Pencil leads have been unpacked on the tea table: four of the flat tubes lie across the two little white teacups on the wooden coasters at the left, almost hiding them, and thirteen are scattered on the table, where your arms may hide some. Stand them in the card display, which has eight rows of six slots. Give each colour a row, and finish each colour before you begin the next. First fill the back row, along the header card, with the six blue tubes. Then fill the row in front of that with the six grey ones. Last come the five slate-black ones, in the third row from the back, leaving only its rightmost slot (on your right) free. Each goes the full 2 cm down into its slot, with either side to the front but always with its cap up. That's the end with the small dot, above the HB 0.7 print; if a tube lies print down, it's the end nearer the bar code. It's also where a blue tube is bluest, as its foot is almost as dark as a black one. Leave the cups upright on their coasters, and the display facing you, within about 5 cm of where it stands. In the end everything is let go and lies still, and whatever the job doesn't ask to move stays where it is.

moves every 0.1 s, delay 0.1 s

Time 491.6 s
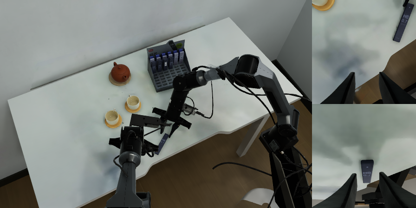C557 R511776387473581449589501454031 L482748359496596527599508486031

R498502499 L502498497
R498501499 L502498499
L501498500
L501498501
L500498502
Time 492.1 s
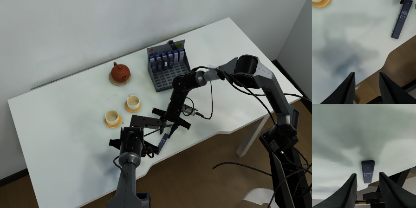C557 R511777387472581448588500453031 L482748357497597525599507486031

L500498502
hold
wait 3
R501503499
R501506499
R501508498
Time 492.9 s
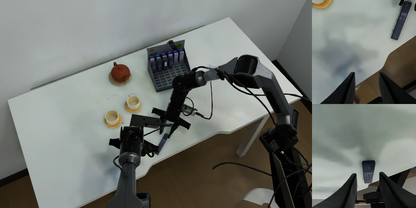C557 R511777387472581448588500453031 L482747358497596526599507486031

R500509499
R500509500
R500510500
R500507501
R500505501
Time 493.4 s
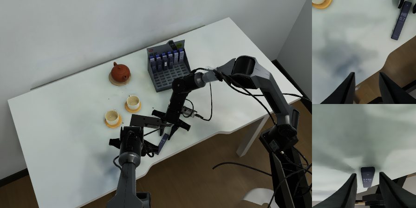C557 R511780386472580447588500453031 L482747358497596526599507486031

R500503501
R501503501
R501502501
R501502500
R501502500500500500478
R501502500500500500478
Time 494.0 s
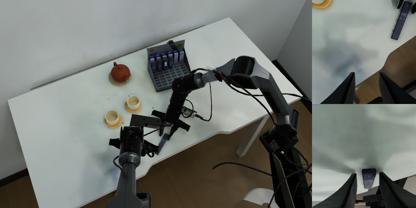C557 R510780386472580447588500453027 L482747358497596526599507486031

R502502500500499500488
R502502499500499499493
R502501500500499499493
R502501500500500499493
R502501499
R502501499
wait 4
R501492500
R501482500
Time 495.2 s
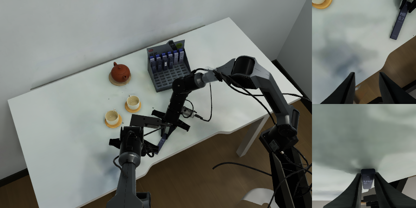C557 R510780386471580447588501453017 L482747358497596526599507486031

R501475503504499503490
R500468507508499507490
R500467516514499512490
R500471525519499515490
R501474532522498516490
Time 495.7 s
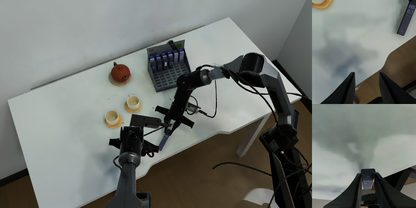C557 R514774389469584455589508454017 L482747358497596526599507486031

R502475538523498516490
R503476541523498516490
R504477544524499516490
R504478546524499515490
R504478546525499514490
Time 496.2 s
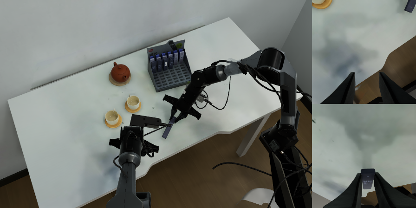C557 R519769402456587478587534464017 L482747358497596526599507486031

R504477546525499513490
R504476546526500512490
R503474546526500511490
R503472546526501511490
R503470545527501510490
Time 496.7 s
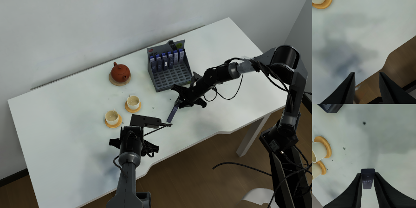C557 R524765418446584504582553481017 L482747358497596526599507486031

R504468545527502509490
R504466544527502507490
R505465543527502506490
R504466542528503504490
R504468541528503502490
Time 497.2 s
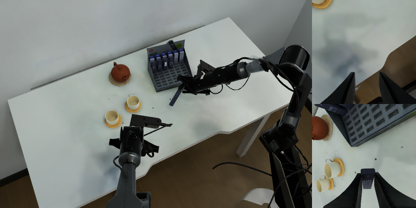C557 R528758433441575531579561501017 L482747358497596526599507486031

R504471540528504500490
R504474539527505499490
R503476537527505498490
R503479535526505496490
R503482532525506494490
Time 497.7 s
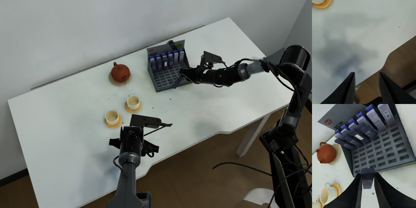C557 R531751448446561557582555518017 L482747358497596526599507486031

R503482531525506494490
R502480529525506494490
R501477529526506494490
R499476526526506494490
R498476524526507494490
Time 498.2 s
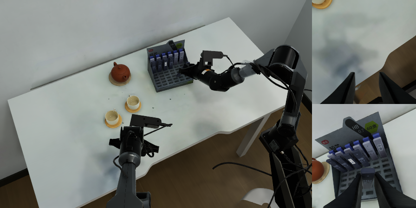C557 R534749458457546577589536528017 L482747358497596526599507486031

R495482522521506496490
R493488522517505497490
R490495522510504500490
R488498521507502502490
R489495517505501503490
